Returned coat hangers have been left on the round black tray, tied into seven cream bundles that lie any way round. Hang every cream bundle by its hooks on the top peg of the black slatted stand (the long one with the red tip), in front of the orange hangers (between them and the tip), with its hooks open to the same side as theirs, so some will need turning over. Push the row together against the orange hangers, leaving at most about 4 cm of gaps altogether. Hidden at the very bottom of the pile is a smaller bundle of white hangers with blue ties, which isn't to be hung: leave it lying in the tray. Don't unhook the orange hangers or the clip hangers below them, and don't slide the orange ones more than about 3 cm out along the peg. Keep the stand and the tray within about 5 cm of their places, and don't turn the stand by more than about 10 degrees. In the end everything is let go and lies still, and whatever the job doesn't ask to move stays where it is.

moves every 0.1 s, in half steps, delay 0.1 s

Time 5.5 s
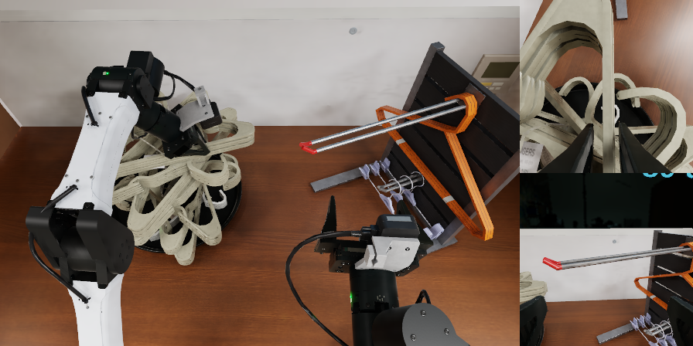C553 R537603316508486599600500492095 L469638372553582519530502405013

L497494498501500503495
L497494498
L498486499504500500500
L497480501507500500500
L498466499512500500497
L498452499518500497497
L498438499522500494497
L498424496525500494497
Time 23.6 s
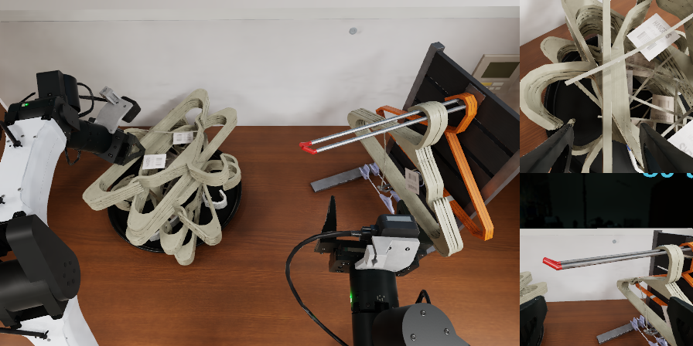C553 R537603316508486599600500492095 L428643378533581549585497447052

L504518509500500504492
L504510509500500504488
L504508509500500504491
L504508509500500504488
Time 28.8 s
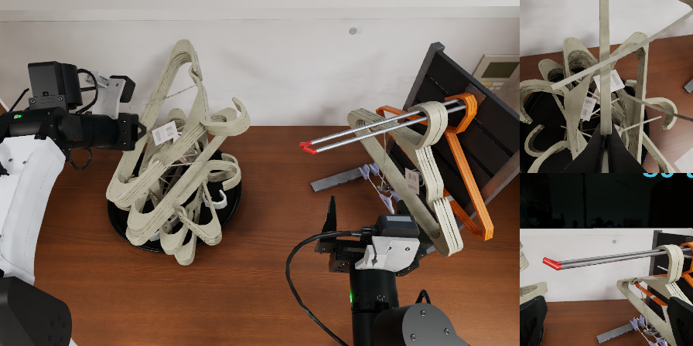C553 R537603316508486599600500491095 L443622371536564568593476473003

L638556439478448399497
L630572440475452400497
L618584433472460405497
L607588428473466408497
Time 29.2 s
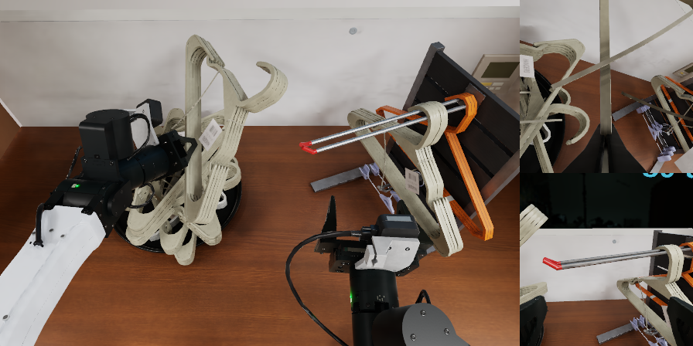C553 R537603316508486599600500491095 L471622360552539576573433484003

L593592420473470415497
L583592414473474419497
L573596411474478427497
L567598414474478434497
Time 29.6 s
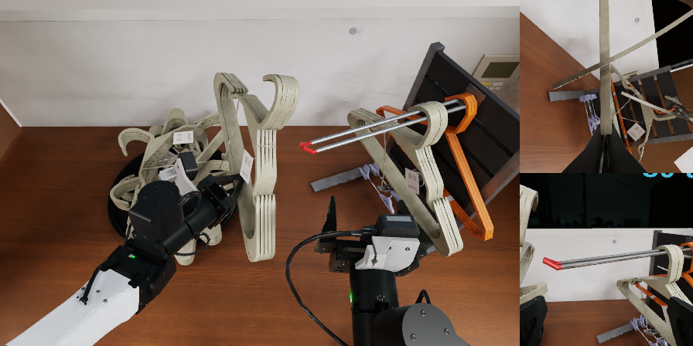C553 R537603316508486599600500491095 L493628343564514576534407488003

L552598426472476449497
L541604443471474462497
L517600471473472482497
L503588490478472494497
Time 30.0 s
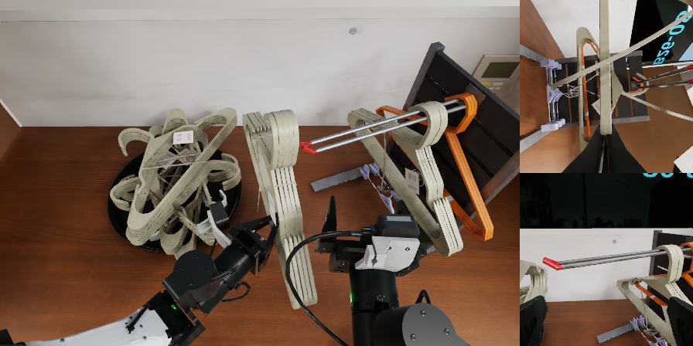C553 R537603316508486599600500491095 L508635326568497573502400494003

L484566507486472501497
L476552514491476504497
L473550514492480509497
L476550514494484510497
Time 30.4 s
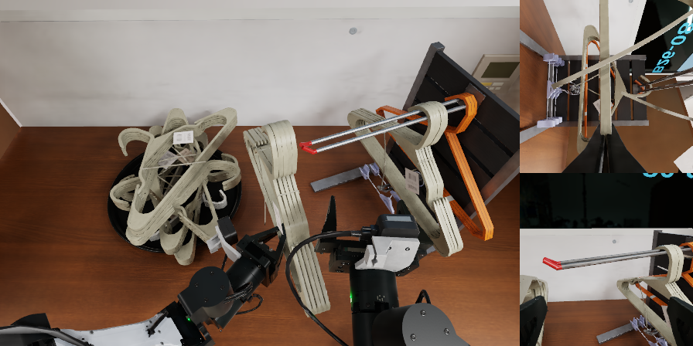C553 R537603316508486599600500491095 L510638324563497577496400499003

L478550510493486512497
L478552510493486512497
L481542509494488510497
L489524507498490508497
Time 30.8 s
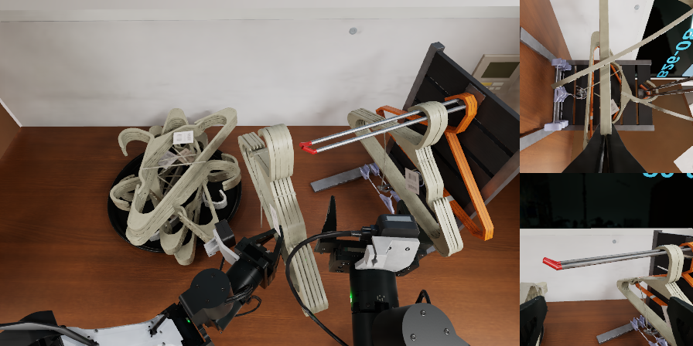C553 R537603316508486599600500491095 L509642325561501579499400501003

L492506505501494503497
L496502502
hold
hold
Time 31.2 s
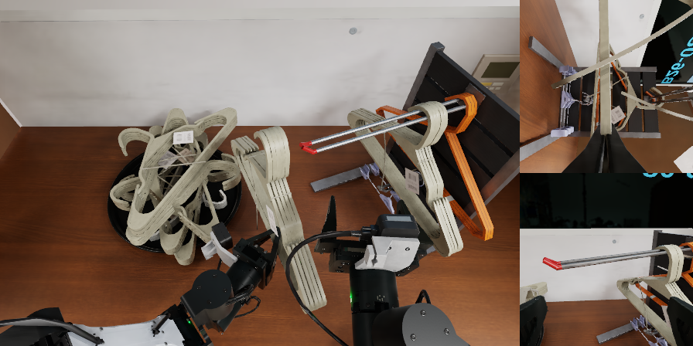C553 R537603316508486599600500491095 L507644326558502582501400502003

hold
hold
hold
L508500498
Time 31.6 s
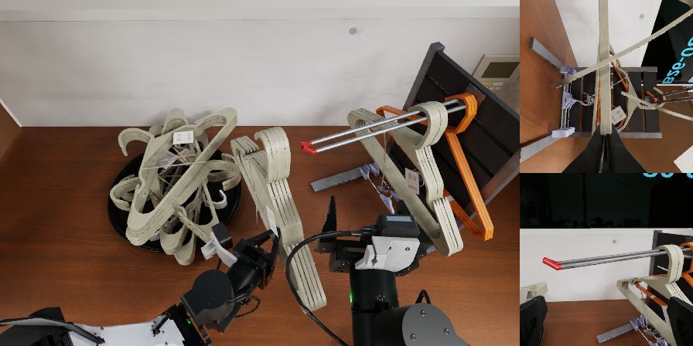C553 R537603316508486599600500491095 L507644326558502582501400502003

L513500498
L528498503
L541492510
L564482521503498495497
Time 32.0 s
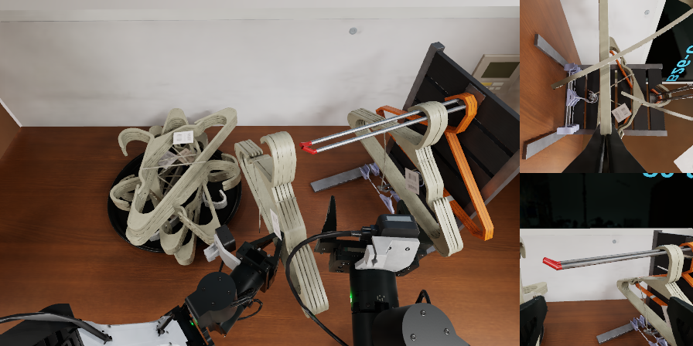C553 R537603316508486599600500491095 L510648325559506581505400504003

L581468531505498491497
L598466542506498490497
L607470547505498491497
L617476553504496493497
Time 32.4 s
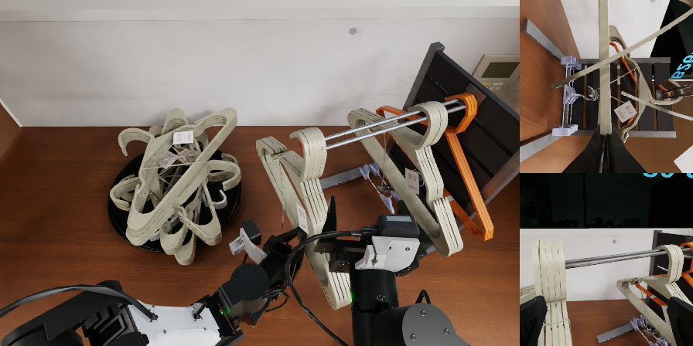C553 R537603316508486599600500491095 L523648329559505580504400503003

L624478554504496493497
L624482554503498495497
L616484552
L600480547503498495497
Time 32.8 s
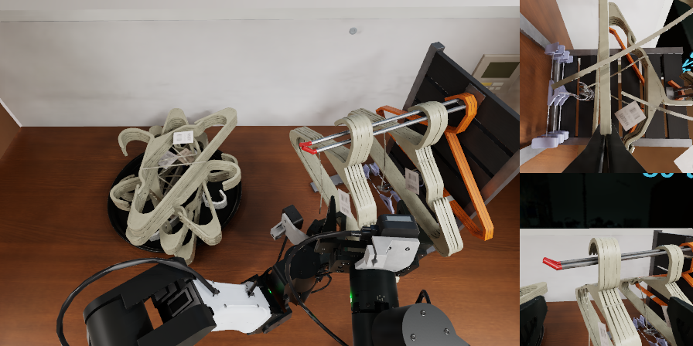C553 R537603316508486599600500491095 L543649337559504580503400502003

L590478541504496493497
L576480536503498495497
L567484532501498494497
L558486527501498494497
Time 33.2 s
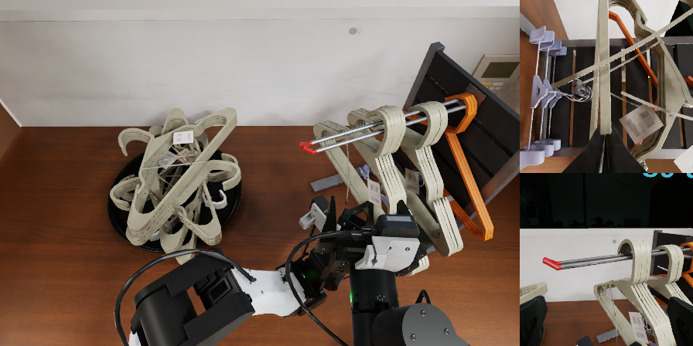C553 R537603316508486599600500491095 L557651343559504581504400502003

L555488525501498494497
L551492520501498494497
L548496517501498494497
L546496513501498494497
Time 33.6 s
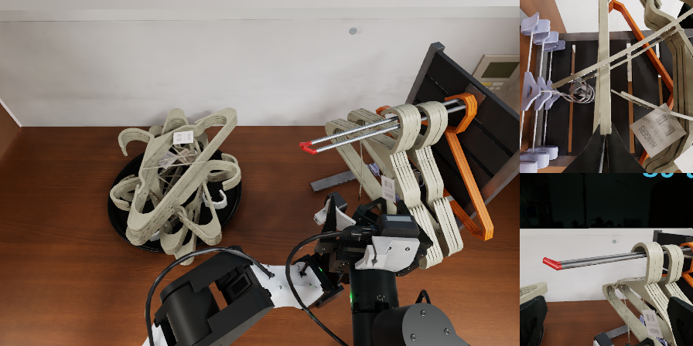C553 R537603316508486599600500491095 L565653347559503581503400502003

L544496512
L546488513
L547486514
L551486516
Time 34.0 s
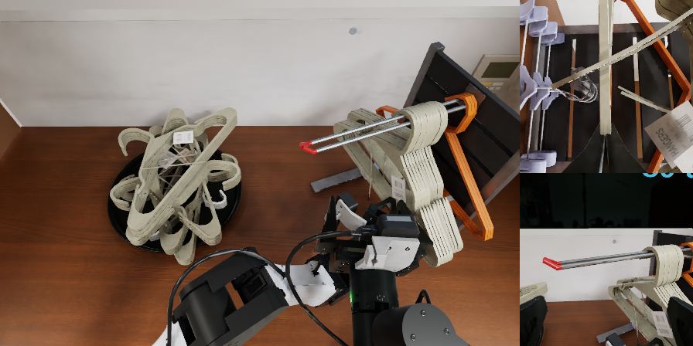C553 R537603316508486599600500491095 L571655349558503581503400501003

L554486515
L550486513
L547488511
L535486507
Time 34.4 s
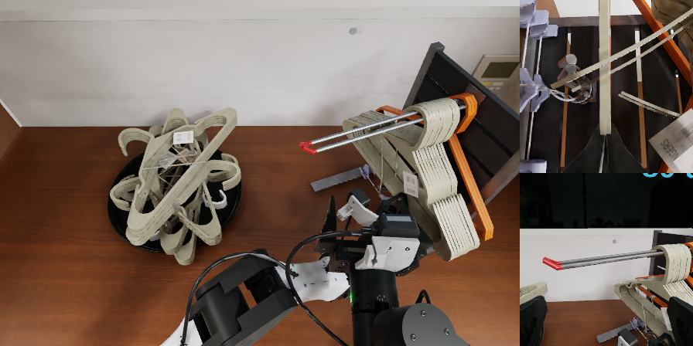C553 R537603316508486599600500491095 L578655351557502582502400501003

L527486505
L520486502
L516486500
L514486499
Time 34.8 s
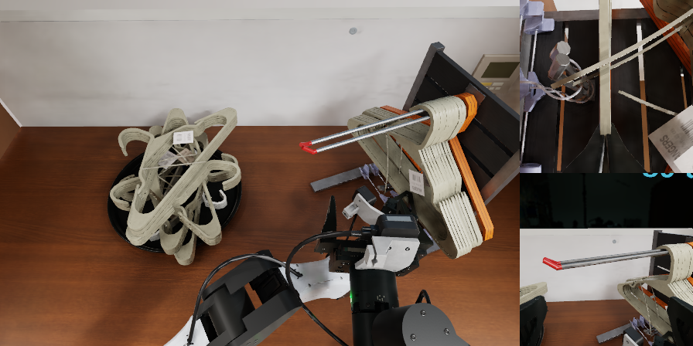C553 R537603316508486599600500491095 L581656352557502582502400501003

L513486498
L512486500
L510488499
L507490500
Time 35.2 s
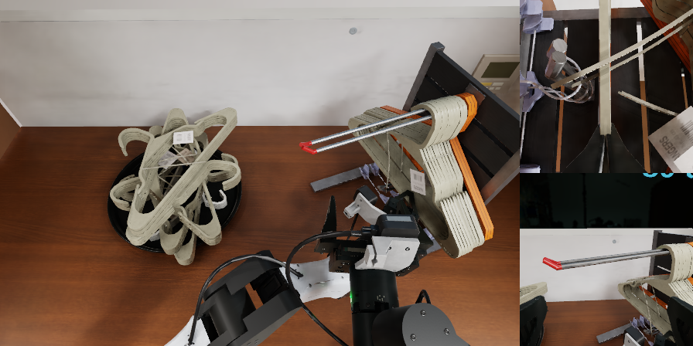C553 R537603316508486599600500491095 L582655353557502582502400501003

L505490499
L503494499
L500496500
hold
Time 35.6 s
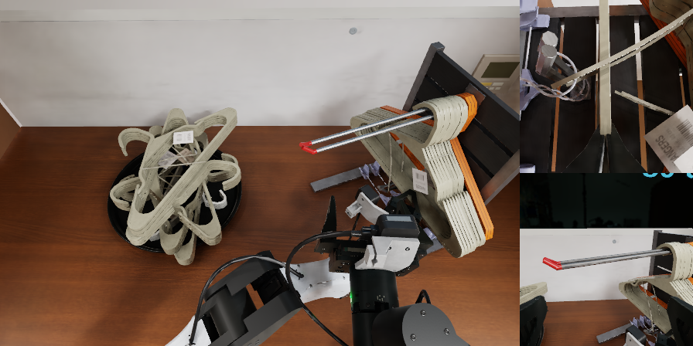C553 R537603316508486599600500491095 L582654352557502582502400501003

hold
L500496500500502500540
L500494500500502500540
L498494499500502500540
L497500498499500502524
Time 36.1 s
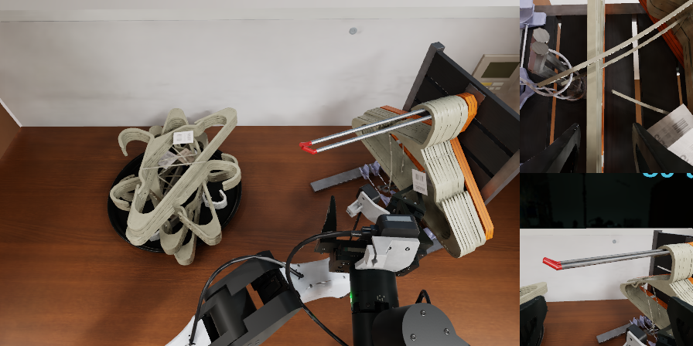C553 R537603316508486599600500491095 L583653352558501582501400501046

L491502492499500502515
L486502485
L470504464
L456508444
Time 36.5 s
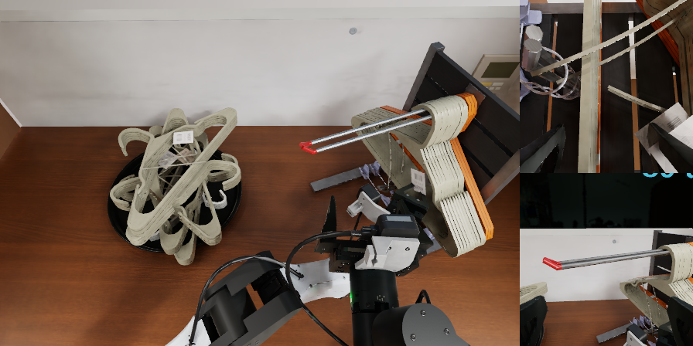C553 R537603316508486599600500491095 L582653351559500581500400500065

L439502434499500509500
L425496435503498511500
L409498474511502529500
L399506510519504551500
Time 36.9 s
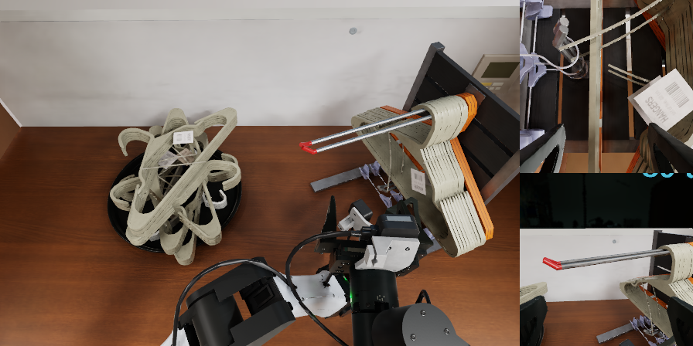C553 R537603316508486599600500491095 L575653340561500579501400500065

L381508553532516577496
L363510587543528597500
L351506589550542608493
L351502568555554611495
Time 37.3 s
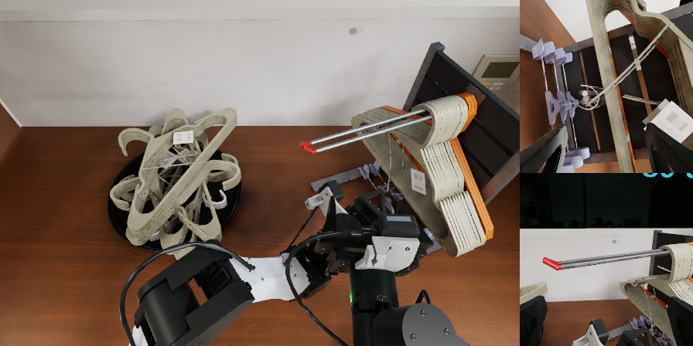C553 R537603316508486599600500491095 L556653351564514576536408487061

L358490540555564609493
L365480525552570605495
L367458524544564595500
L374430533540556582500
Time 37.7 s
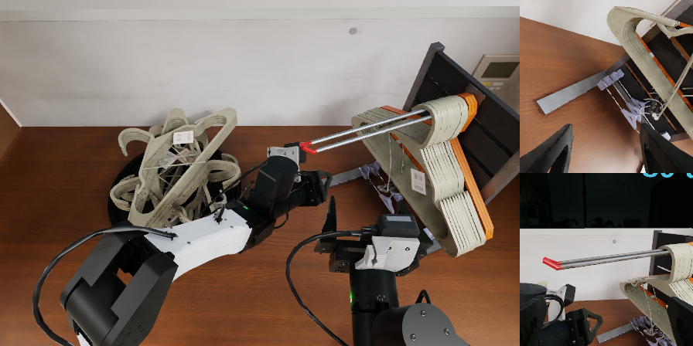C553 R537603316508486599600500491095 L530653362566542562573444460053

L378398546536540565500
L373390555532528556500
L363400556521514552500
L354412556513504549500
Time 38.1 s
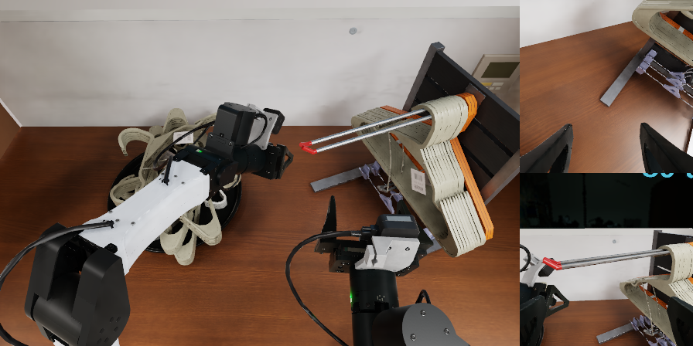C553 R537603316508486599600500491095 L508640371558560555579475444053

L347430552506496545500
L341456550499490546500
L349488539490486545500
L361496532490484541500
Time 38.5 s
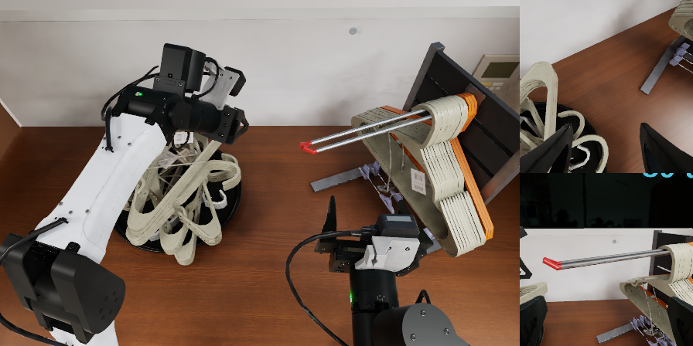C553 R537603316508486599600500491095 L484622377543571556584492446053

L395506522492488533500
L419512515494492526500
L450522510493494519500
L469530510493496512500
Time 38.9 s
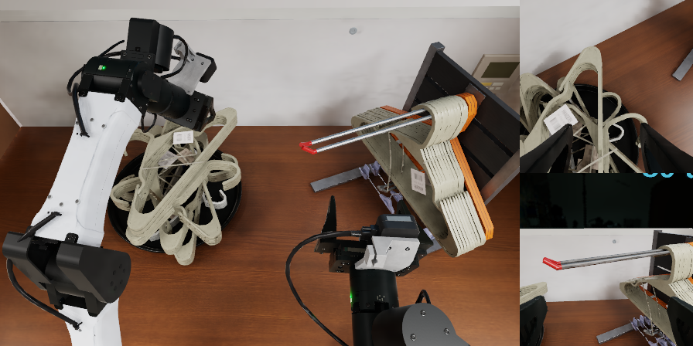C553 R537603316508486599600500491095 L469618380530577557587503450053

L478534506492496509500
L479534504490496508500
L479534504490496508500
L479534504490496508500
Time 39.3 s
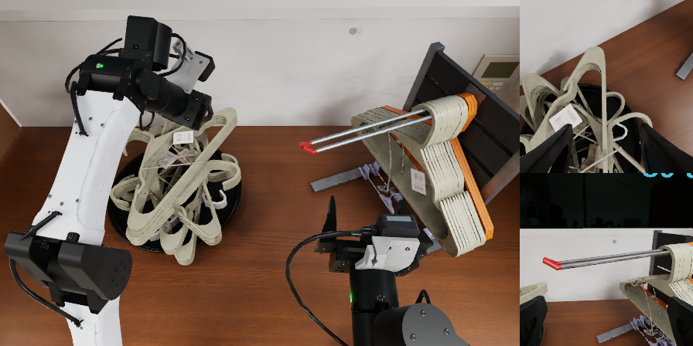C553 R537603316508486599600500491095 L469618380529577556587504450053

L482528503494496506500
L487518502495498504500
L494514499
L499508497
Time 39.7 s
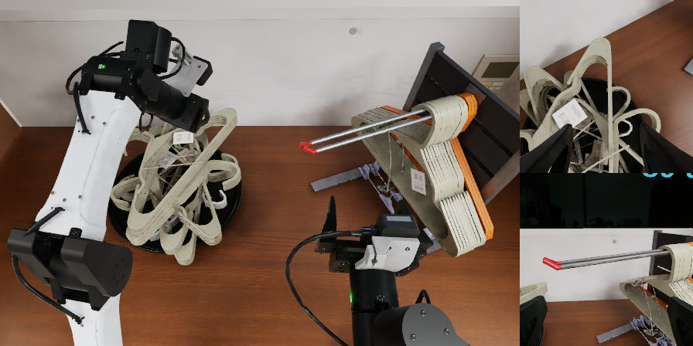C553 R537603316508486599600500491095 L466621380526579555587505451053

L501506498
L501506498
L501506498
L501506498
L501504498
hold
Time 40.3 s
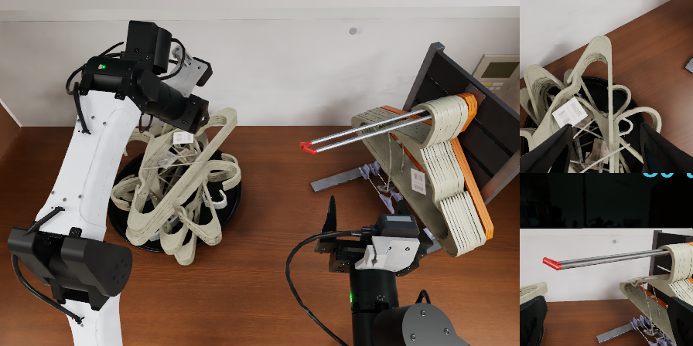C553 R537603316508486599600500491095 L466622380526580555587505451053

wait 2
L495512492495500501500
L490524485490498506500
L476546465478498510500
L465560449469496514500
